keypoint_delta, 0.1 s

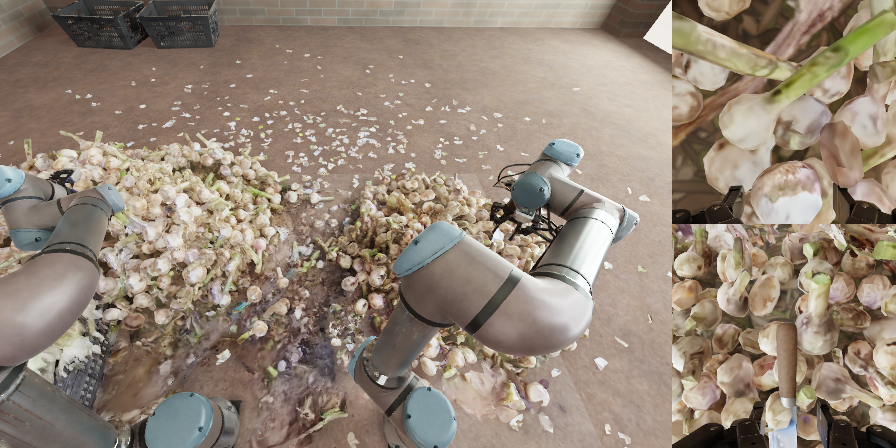R 533 727 554, 0 100 -1, -83 0 56, 45. L -748 722 624, -4 87 48, -89 -25 39, 74. Camera 964, 1 78 63, 100 -1 0

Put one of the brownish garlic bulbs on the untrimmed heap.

R500500500496500502504500497 L494460508499504491497497506
